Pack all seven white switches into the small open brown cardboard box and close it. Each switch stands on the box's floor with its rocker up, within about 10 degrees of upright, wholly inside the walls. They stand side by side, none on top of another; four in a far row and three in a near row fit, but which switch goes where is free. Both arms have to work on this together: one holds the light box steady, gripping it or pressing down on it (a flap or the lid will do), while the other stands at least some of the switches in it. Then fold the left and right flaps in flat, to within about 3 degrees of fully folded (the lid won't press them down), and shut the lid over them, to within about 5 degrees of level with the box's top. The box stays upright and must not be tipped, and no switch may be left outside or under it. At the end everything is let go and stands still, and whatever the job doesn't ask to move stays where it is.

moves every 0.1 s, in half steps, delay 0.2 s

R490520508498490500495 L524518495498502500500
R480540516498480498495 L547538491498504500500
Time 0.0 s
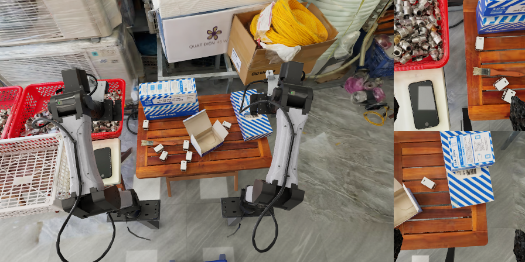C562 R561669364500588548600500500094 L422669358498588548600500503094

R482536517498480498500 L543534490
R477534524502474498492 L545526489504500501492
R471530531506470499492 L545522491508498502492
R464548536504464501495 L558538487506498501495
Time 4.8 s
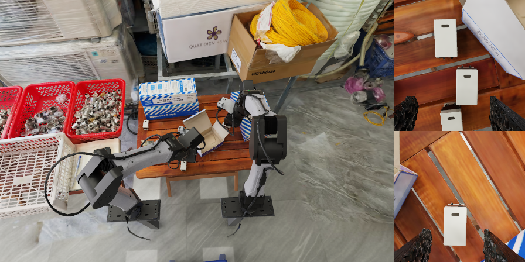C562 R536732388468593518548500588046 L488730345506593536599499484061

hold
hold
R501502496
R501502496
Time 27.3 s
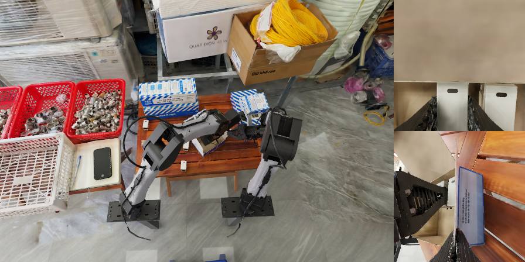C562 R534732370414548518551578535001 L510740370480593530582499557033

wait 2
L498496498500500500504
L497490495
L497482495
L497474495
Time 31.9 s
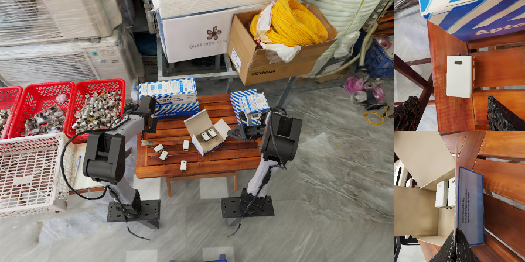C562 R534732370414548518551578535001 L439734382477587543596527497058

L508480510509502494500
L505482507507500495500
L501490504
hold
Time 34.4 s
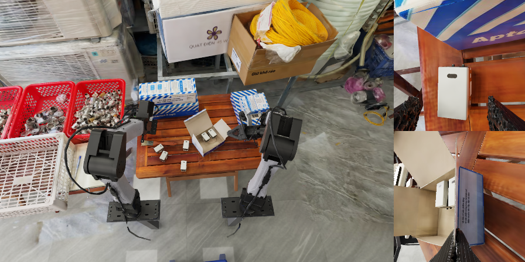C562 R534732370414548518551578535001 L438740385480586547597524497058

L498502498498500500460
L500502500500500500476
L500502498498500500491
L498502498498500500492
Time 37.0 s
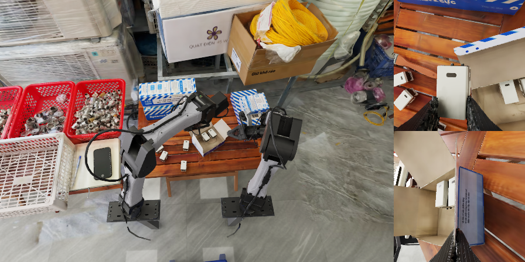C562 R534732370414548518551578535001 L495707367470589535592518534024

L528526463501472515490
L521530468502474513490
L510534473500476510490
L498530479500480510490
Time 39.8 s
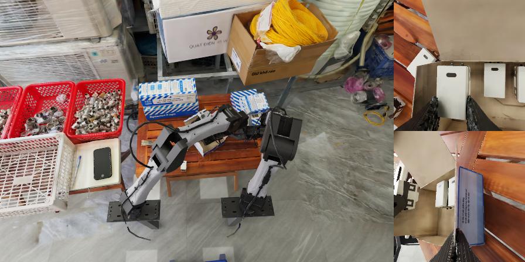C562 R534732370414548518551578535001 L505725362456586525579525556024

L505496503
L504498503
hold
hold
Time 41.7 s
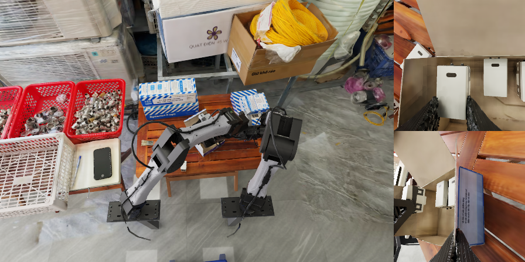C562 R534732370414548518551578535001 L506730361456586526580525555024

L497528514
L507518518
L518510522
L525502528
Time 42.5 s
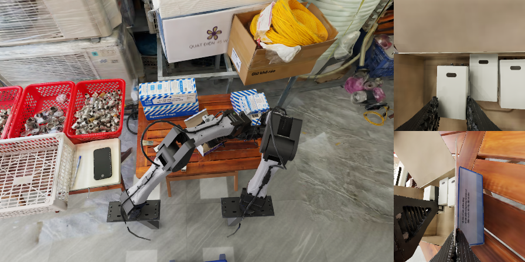C562 R535732370414548518551579534001 L512735365459587528581520556024

L495502505495500505490
L493504505
L493504505
L477504493
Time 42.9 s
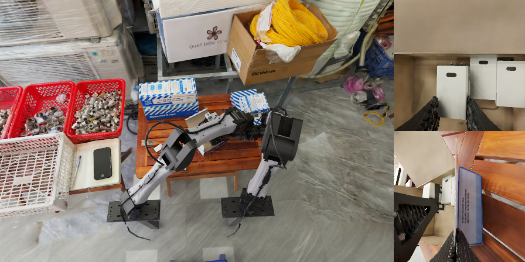C562 R535732370414548519552578534001 L514734366458587528580521555024

L462504484498500502490
L455504479
L457500479498500502490
L477492493503500495490
L493488505508500489490
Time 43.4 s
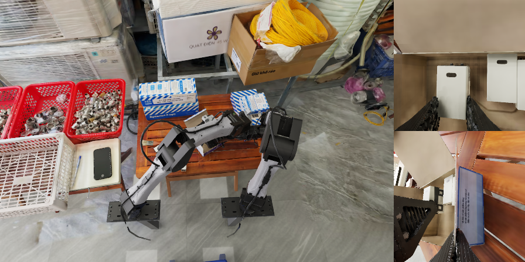C562 R534732370414548518551578535001 L508737362456586526580525555024

L500484510509500486490
L505484515511500484490
L505486517509500484490
L505486517509500486490
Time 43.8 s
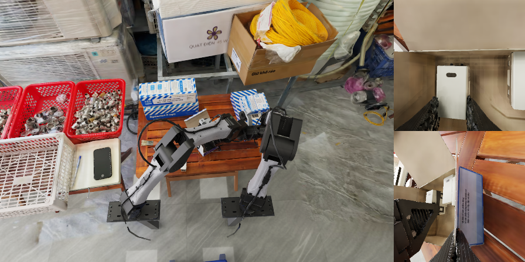C562 R534732370414548518551578535001 L507739361457586526580523555024

L508488520509500487490
L512494521506500489490
L512496521506500489490
L514496521506500489490
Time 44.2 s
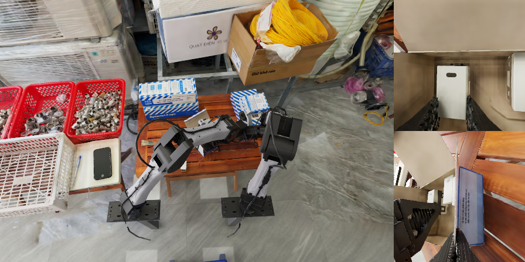C562 R534732370414548518551578535001 L507740362458586528580521555024

L519496524506500489490
L518496522504500489490
L518496522504500489490
L516496520504500491490
L515496517504500491490
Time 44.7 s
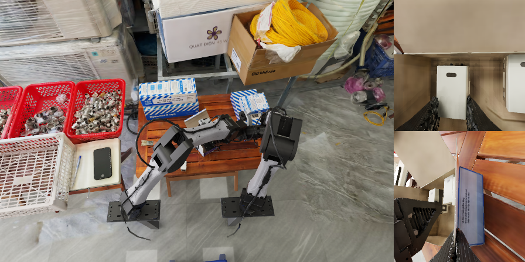C562 R534732370414548518551578535001 L507740362459586529581520556024

L515496517504500491490
L510496512501500494490
L508496510
L504498503
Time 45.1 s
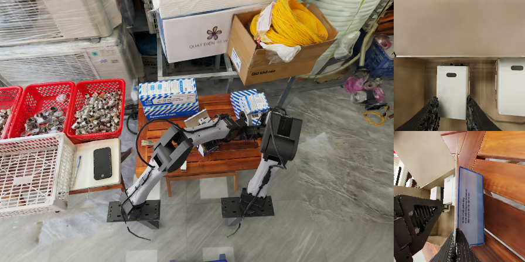C562 R534732370414548518551578535001 L509739365461587530581516557024

hold
L497500493
L497500493
L497500493
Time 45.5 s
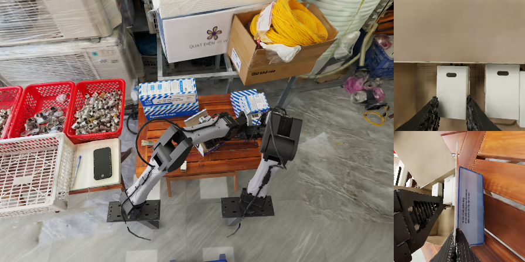C562 R534732370414548518551578535001 L509739366462587531581515556024

L497500493
L497500495
L497500495
L497500495
L497500495
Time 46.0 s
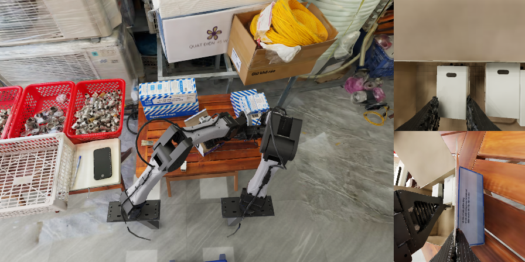C562 R534732370414548518551578535001 L509739365463588530581515556024

L495500497
L494500499
L494500499
L494498499
L494500499500500502514
L494498499500500502512
L494500499500500502509
L496500499
L496500501
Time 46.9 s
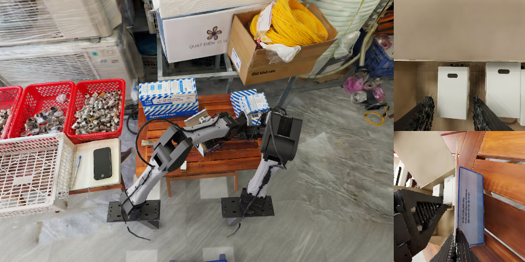C562 R534732370414548518551578535001 L509739365462588530581516556035

hold
L494496499500500500505
L492490498500500500505
L492482498
L496472499
L498448502
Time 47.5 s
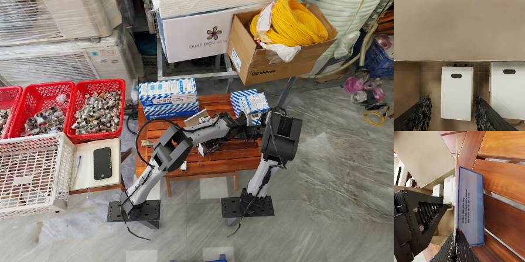C562 R534732370414548518551578535001 L508740365461587529581517556039

L502428502
L511394506506512491500
L519372508507524487500
L505358487508536483500
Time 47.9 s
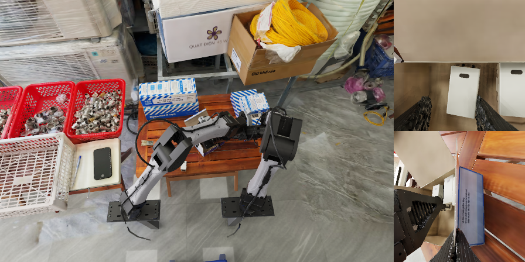C562 R534732370414548518551578535001 L508736364460587528581520555039

L495352466508544481500
L469376453508544483500
L461406453508542483500
L468440465508536483500
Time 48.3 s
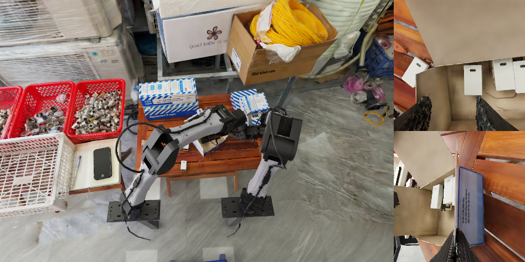C562 R534732370414548518551578535001 L503717361469588535590516540039

L470470479508536479506
L466486487511538476506
L471492492511534476500
L485508513514534472500
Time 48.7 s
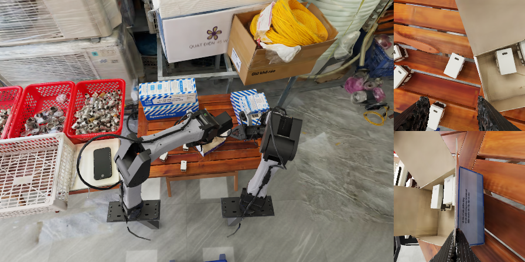C562 R534732370414548518551578535001 L491714352475589537596517523045

L504528529514536470500
L510542533514534472500
L526536540514532470500
L544520546517530469500
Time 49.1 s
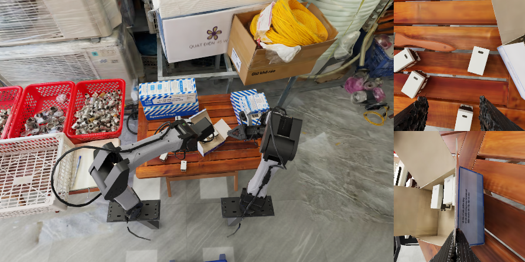C562 R534732370414548518551578535001 L481721350482591538598516509045

L550508547519526467500
L548502543519522469500
L545494538518518471500
L544486536518514473500
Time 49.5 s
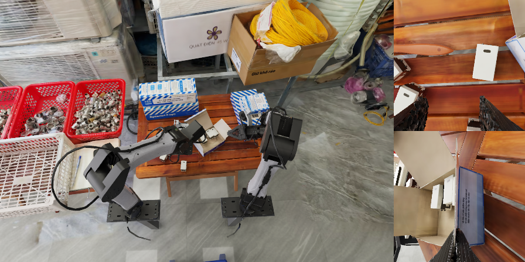C562 R534732370414548518551578535001 L481730352491592538599511497045

L542482533519512475500
L540484533517512477500
L536486532517510477500
L534486532517510477500
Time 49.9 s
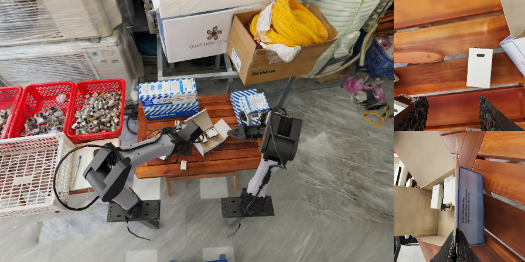C562 R534732370414548518551578535001 L482732353495592539599509492045

L535486530515508477500
L535480528515506479500
L537474528515504479500
L535474528514504480500
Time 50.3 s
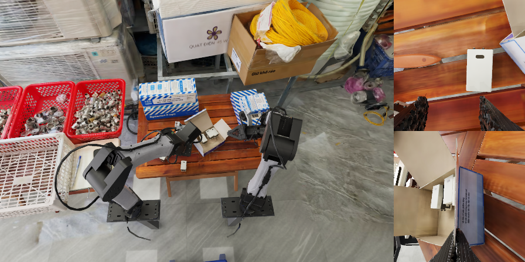C562 R534732370414548518551578535001 L482734354498592540599507489045

L534474525514502480500
L532474525514502480500
L532474525514502480500
L528476522514500482500
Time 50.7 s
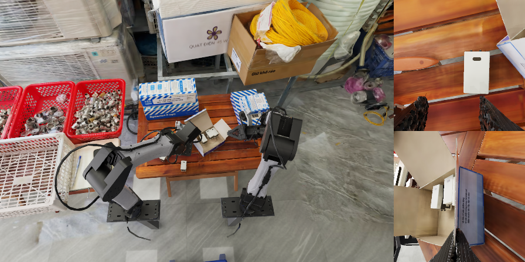C562 R534732370414548518551578535001 L482734354499592540599506488045

L523478519511500486500
L516484513508500489500
L509492508505500495500
L503496505
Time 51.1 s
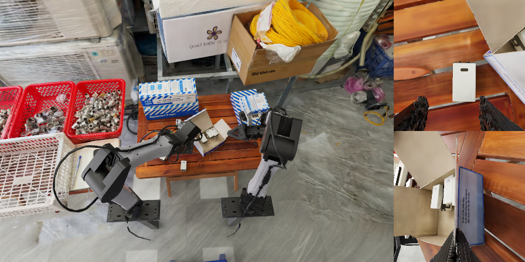C562 R534732370414548518551578535001 L486732357505589545599500488045

hold
hold
hold
L503518496
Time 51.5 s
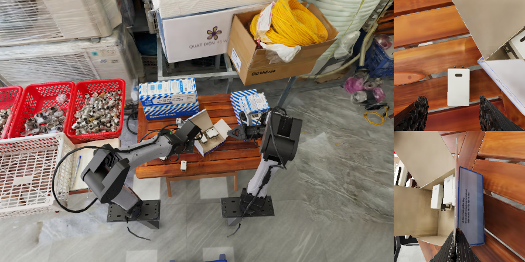C562 R534732370414548518551578535001 L486731357507589546599499488045

L506536493
L506534493
L507526495
L508516500
L506516499
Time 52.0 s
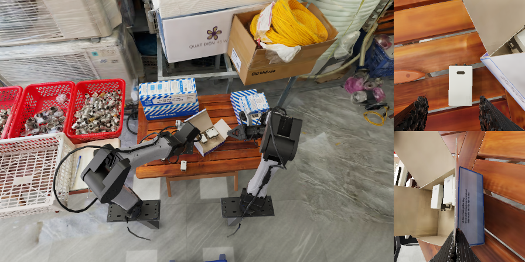C562 R534732370414548518551578535001 L486733357507588546599498488045

L503518496
L503518496
L501528496
L500534500
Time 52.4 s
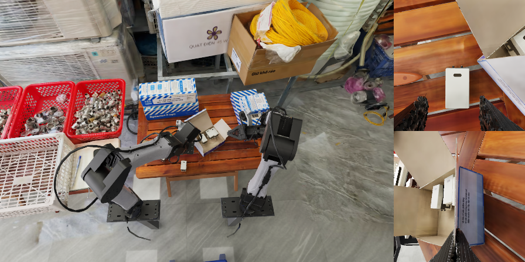C562 R534732370414548518551578535001 L487734357507588546599499487045

L498534502
L498530502
L499516504
L501506506
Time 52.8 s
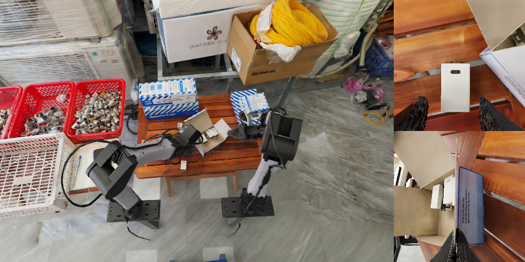C562 R534732370414548518551578535001 L487740356506589544599500487045

L499502506
L497502504
L496502501
L496504501
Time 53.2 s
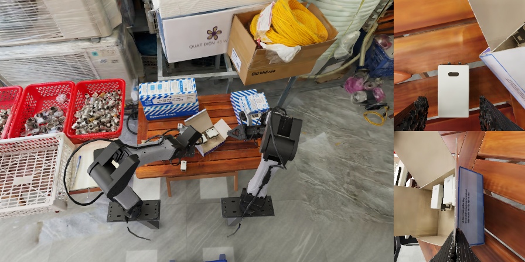C562 R534732370414548518551578535001 L487740357507589545599499487045

L496504499500500502471
L496504499500500500471
L498502500500500500484
L498500500500500500494
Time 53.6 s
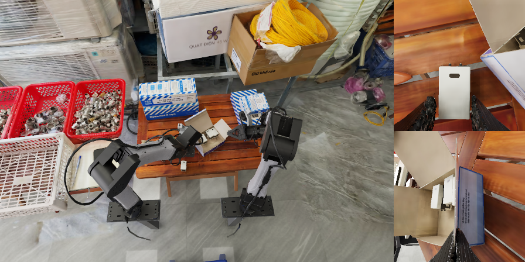C562 R534732370414548518551578535001 L487740357506589546599499488022

L498500498500500500494
L498500498500500500494
L495480495500496500504
L494460491498492500500
L494440478498478500500
L498420471500466500500
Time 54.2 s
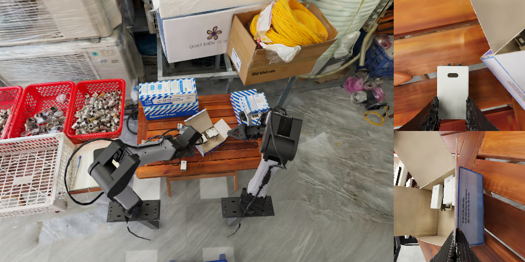C562 R534732370414548518551578535001 L487740357506589546599499489022

L517408477505456497500
L524408482504448499500
L531422490502444500500
L533440497497440504500
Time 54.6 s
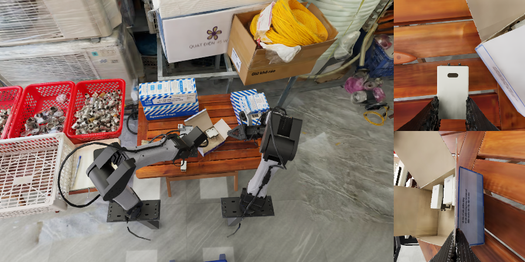C562 R534732370414548518551578535001 L491731353500589546600498504022

L530466502494442507500
L524478505494446509500
L512480502496454509500
L503486507498460510500
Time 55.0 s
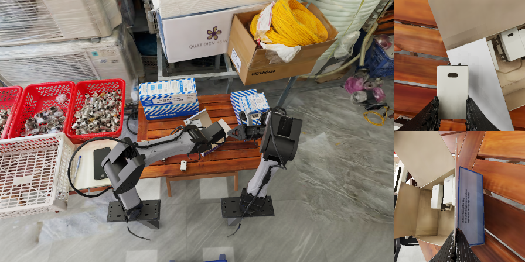C562 R534732370414548518551578535001 L502724355491589545596495529022

L494490507498466510500
L494494511498472510500
L492494509498478510500
L492492509498480508500
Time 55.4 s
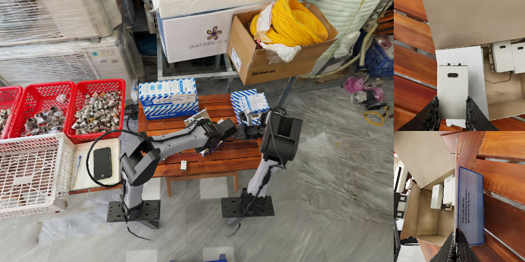C562 R534732370414548518551578535001 L506725358483589542589495546022

L488492510498482508500
L485496511498484508500
L482500510498484510500
L480498510498488510500
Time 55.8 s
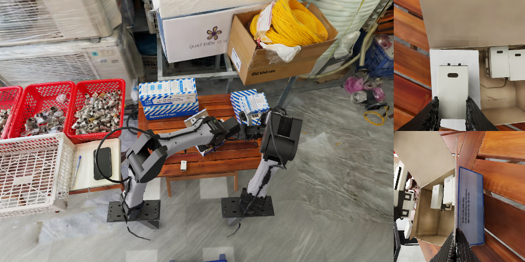C562 R534732370414548518551578535001 L507726359480589541585495552022

L478492508498490510500
L479488504498494510500
L481486504498496510500
L481486504498496510500
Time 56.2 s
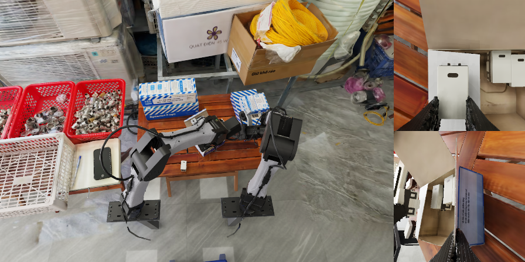C562 R534732370414548518551578535001 L507727359479589540583495555022

L481488502498496510500
L482490500498498508500
L484496497498498508500
L488498498497500505500
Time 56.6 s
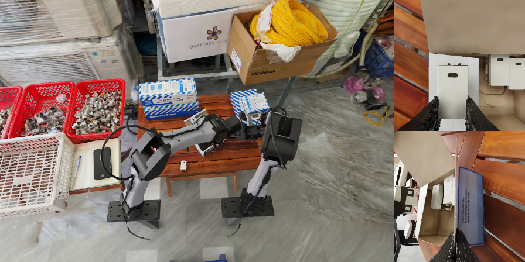C562 R534732370414548518551578535001 L506725360477589540583497556022

L494498499
hold
hold
hold
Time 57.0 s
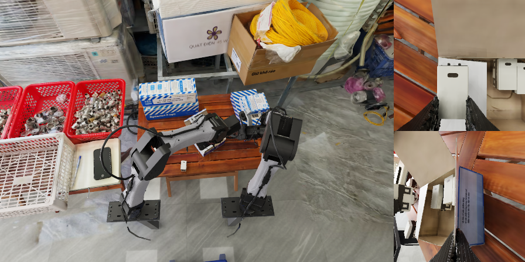C562 R534732370414548518551578535001 L504725360474589538582499557022

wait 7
L526492503
L547484508
L563484511
L556492503
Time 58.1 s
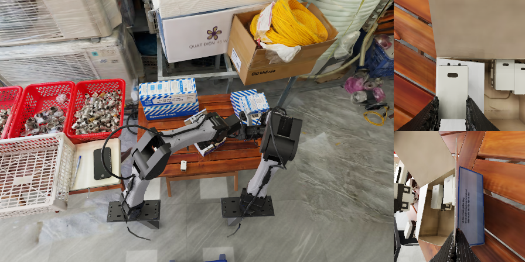C562 R534732370414548518551578535001 L508724362475589539582498557022

L540500492
L525514487497498505500
L513522486497498505500
L509526486
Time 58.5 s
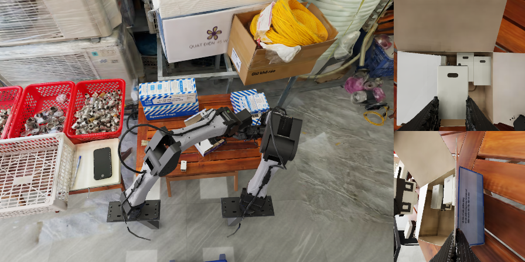C562 R534732370414548518551578535001 L517723365476589540583497556022

L510522490
L510520490
L510518492
L508518491
